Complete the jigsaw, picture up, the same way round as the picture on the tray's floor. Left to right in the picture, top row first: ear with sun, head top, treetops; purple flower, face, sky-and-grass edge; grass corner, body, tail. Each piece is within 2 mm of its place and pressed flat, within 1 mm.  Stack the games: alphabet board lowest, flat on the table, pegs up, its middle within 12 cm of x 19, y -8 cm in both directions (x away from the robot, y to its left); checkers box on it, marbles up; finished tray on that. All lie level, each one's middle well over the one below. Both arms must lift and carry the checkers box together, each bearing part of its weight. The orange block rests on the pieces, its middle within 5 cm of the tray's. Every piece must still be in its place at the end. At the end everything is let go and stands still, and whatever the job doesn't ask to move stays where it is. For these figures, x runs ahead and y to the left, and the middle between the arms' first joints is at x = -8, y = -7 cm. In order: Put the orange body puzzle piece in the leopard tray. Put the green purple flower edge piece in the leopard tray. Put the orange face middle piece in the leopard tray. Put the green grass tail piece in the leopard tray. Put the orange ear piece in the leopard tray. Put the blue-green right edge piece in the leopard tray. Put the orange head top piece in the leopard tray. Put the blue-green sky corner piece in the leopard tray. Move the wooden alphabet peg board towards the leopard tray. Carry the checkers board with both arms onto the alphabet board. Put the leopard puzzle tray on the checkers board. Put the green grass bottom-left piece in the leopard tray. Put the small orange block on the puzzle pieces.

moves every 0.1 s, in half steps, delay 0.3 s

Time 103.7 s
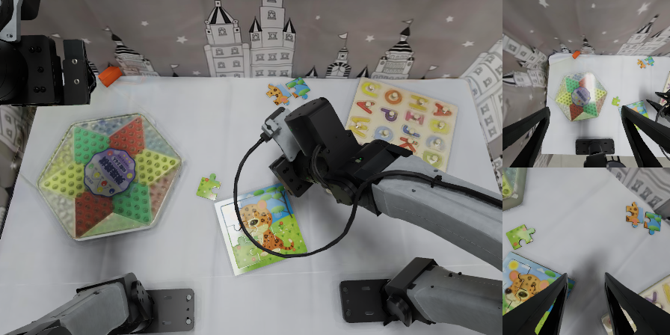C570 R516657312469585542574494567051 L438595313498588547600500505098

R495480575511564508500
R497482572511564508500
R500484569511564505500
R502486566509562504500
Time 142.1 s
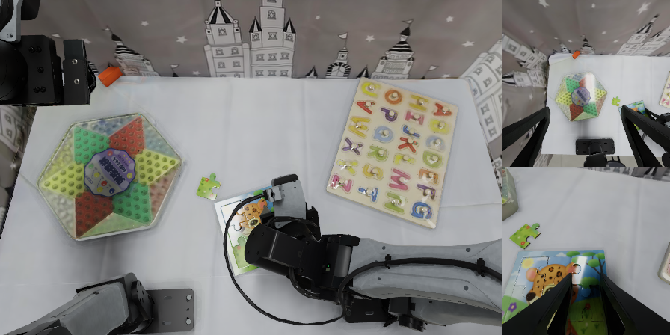C570 R512667292478569568595501530039 L438595313498588547600500505098

R503504502
hold
hold
hold
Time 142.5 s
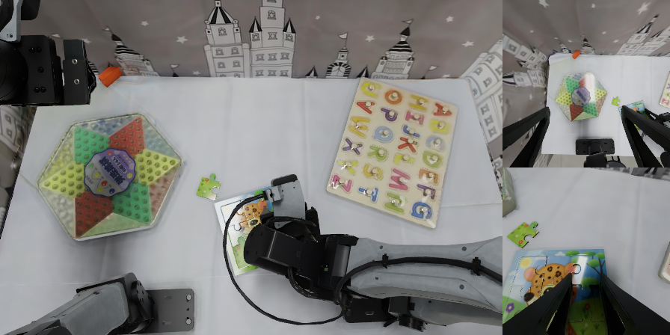C570 R512668292479570568595500530039 L438595313498588547600500505098

hold
hold
R500500500500500500514
R500500500500500500514
R500500500500500500509
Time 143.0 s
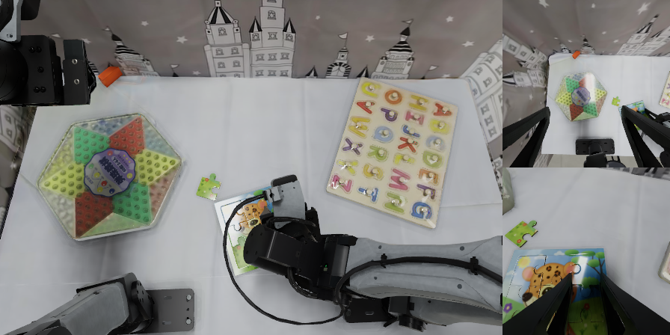C570 R513668292479570568595499530039 L438595313498588547600500505098

hold
hold
hold
R497492500502500504500
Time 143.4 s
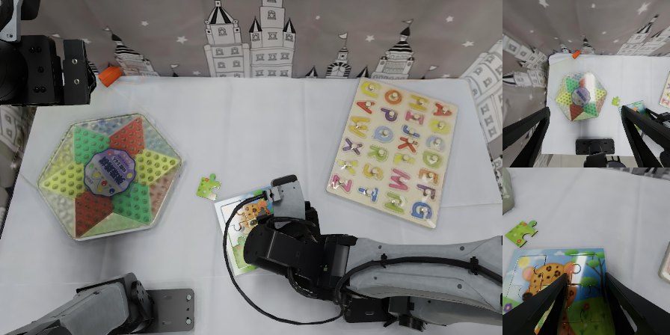C570 R513668292479570568595499530052 L438595313498588547600500505098

R493482503501500508500
R496456502506500522500
R500432500509500536500
R512430501507500527540
R528446503502500511540
R553474516493498493528
R571486524487494483508
R554494517486490485500
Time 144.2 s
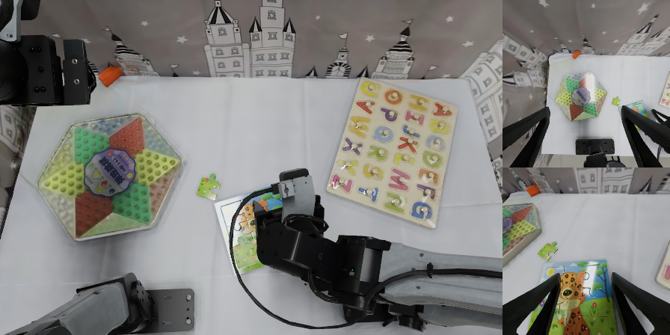C570 R511657293467562572594515530081 L438595313498588547600500505098

R551504512485482484500
R552512513481480482500
R558508519482480484500
R556504518483476486500
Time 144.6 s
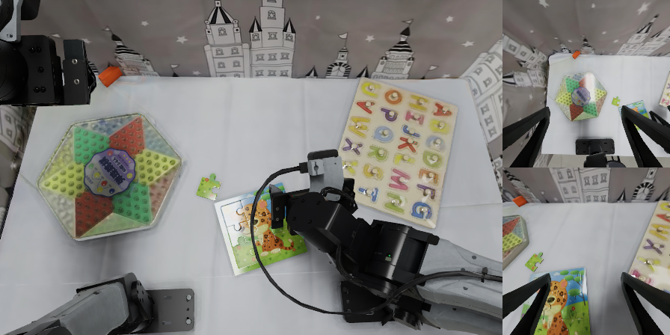C570 R522653299473565571596513524098 L438595313498588547600500505098

R552504517482472487500
R548500520483472490500
R544498522483470490500
R542498523484470491500
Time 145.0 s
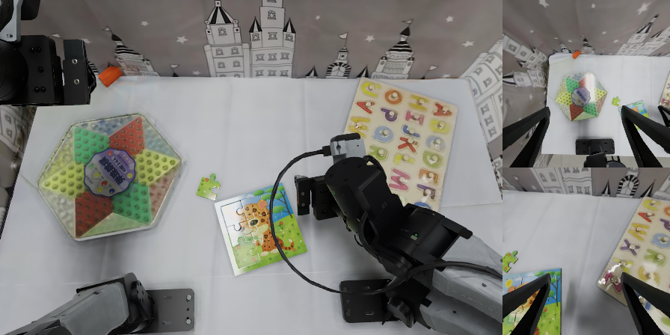C570 R535654304480573566597508522098 L438595313498588547600500505098

R542500523484470491500
R544500524486470492500
R545496527487472493500
R544492532489474495500
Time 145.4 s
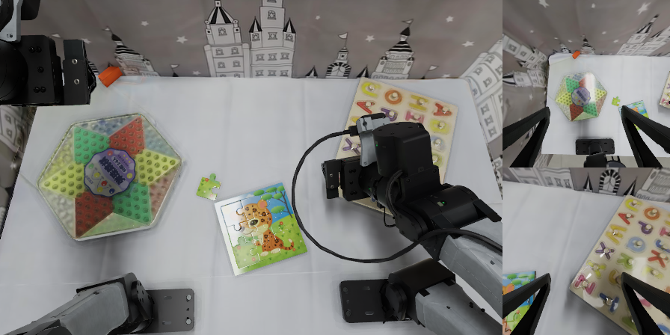C570 R548654310484580558597503522098 L438595313498588547600500505098

R545494533489474495500
R550496533489476495500
R549496531489478495500
R545502530489478495500
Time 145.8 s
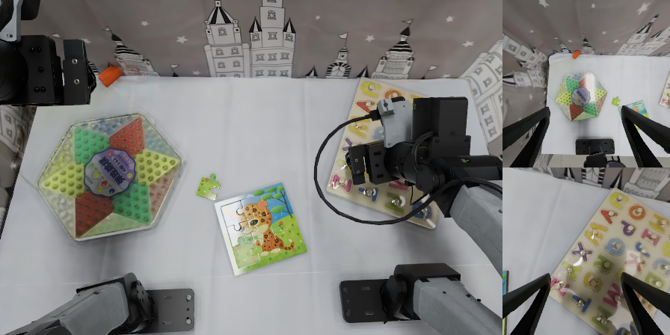C570 R559655316487586550597500525098 L438595313498588547600500505098

R538506525491480496500
R532512521492482497500
R515508511494484501500
R504512508496486502500
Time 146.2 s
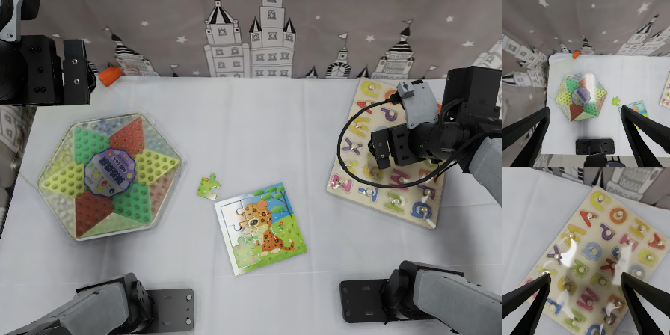C570 R571655322491590543596496529098 L438595313498588547600500505098

R498516506498488503500
R500520507499490504500
R501518508501492506500
R500514510502492504500
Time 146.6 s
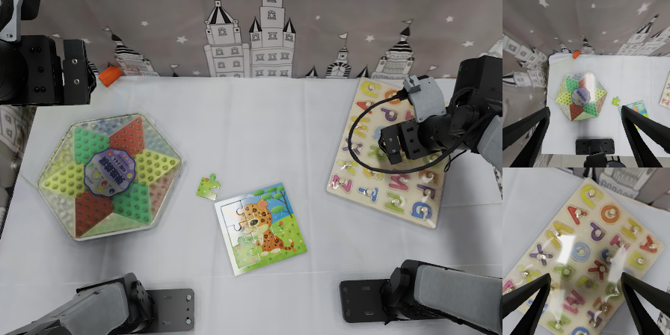C570 R576657325492592539594494533098 L438595313498588547600500505098

R494514508504492505500
R491514506504492505500
R488516503504494505500
R488520499503494507500
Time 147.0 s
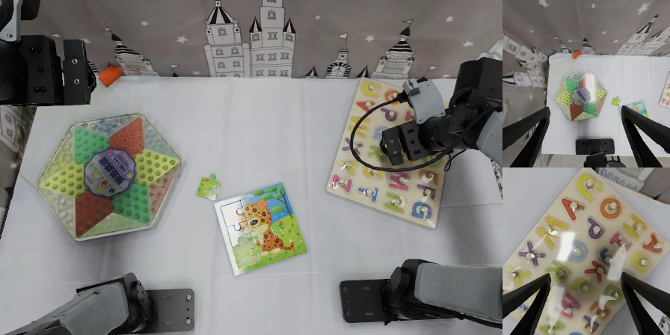C570 R578661325492593537594494534098 L438595313498588547600500505098

R486520495500494507500
R486516492500494507500
R486510492500496507500
R486510492500494507500
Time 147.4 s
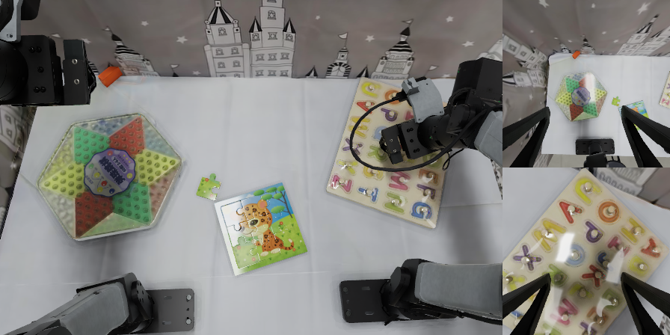C570 R578662327493592539594493534098 L438595313498588547600500505098

R485510489499494509500
R485510489499496509500
R487508491500496507500
R489504495499496504500
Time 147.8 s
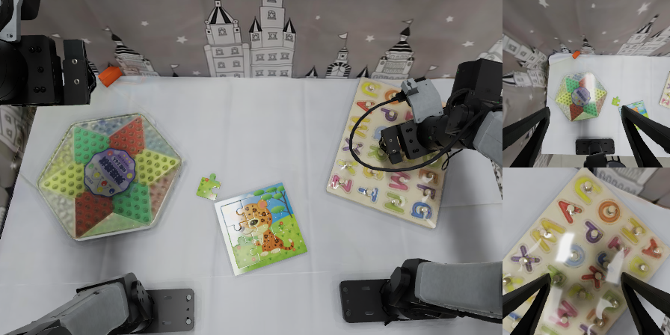C570 R578662327493592539594493534098 L438595313498588547600500505098

R493500500
R496498502
hold
hold
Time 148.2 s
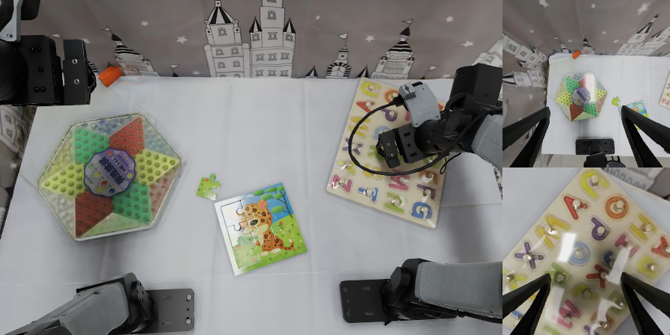C570 R577664326490592538593496536098 L438595313498588547600500505098

hold
R500506500497500500500
R500512497494500501500
R501512498
R500514497
R500514497494500501500
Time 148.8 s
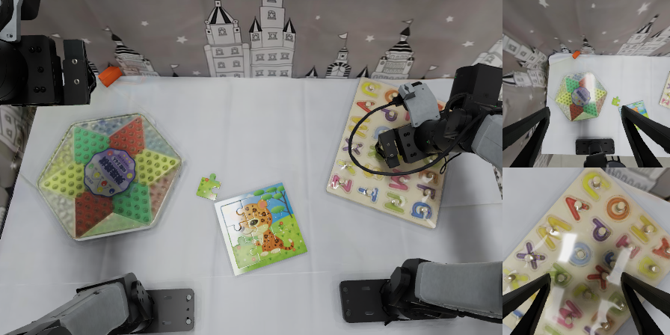C570 R576664326489592538593496536098 L438595313498588547600500505098

R500514497
R499518494492500501500
R499516494493500503500
R500512497
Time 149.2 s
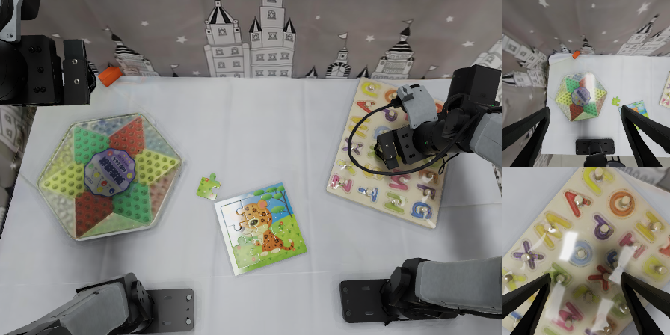C570 R576666325488593535593498537098 L438595313498588547600500505098

R501506498
hold
hold
hold
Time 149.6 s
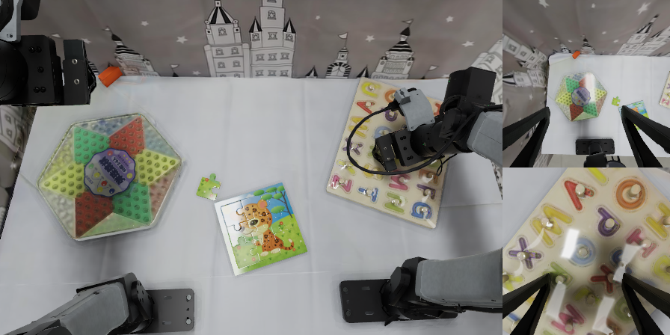C570 R576668324487594533593500537098 L438595313498588547600500505098

R502500501498502499473
R502500501498502499473
R502500501498500499485
R500500500498500499492
R500500500498500499492
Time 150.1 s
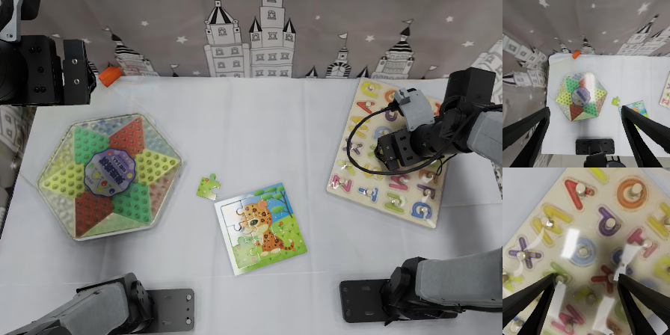C570 R576668324487594533593500537083 L438595313498588547600500505098

R500500500498500499492
R500490500
R501480498
R501460496
R501442496
R494430495504508498490
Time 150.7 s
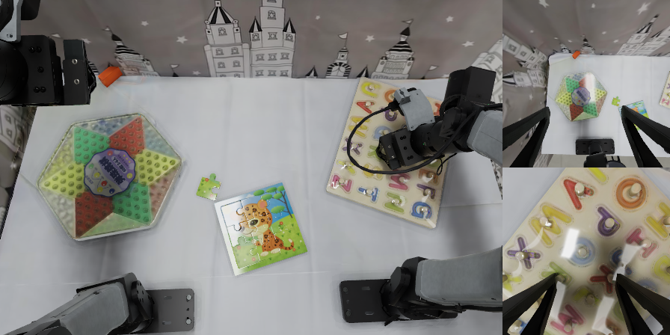C570 R576668324487594532593500537080 L438595313498588547600500505098

R487422498508516499490
R478438499511528498490
R468456499510536500490
R464472501508542499490
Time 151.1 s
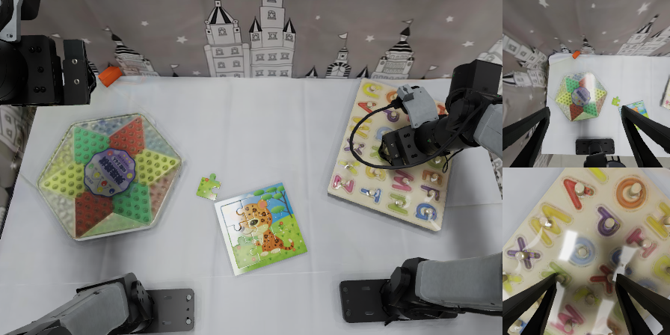C570 R575663322487595528593502535080 L438595313498588547600500505098

R467484498507546500490
R468488499507548500490
R469486505508552499490
R469480515512552497490
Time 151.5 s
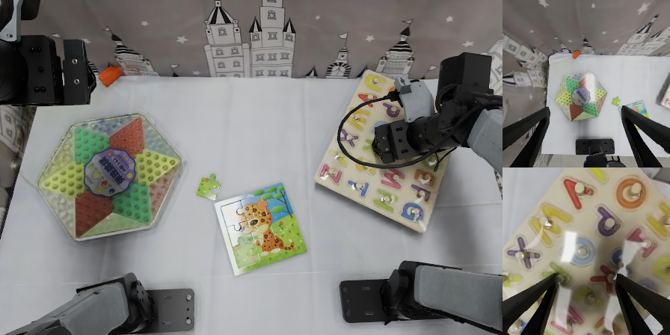C570 R570658321492595530597501523080 L438595313498588547600500505098

R469480519514552498490
R468478524514554498490
R469478529514554498490
R466478537514554498490
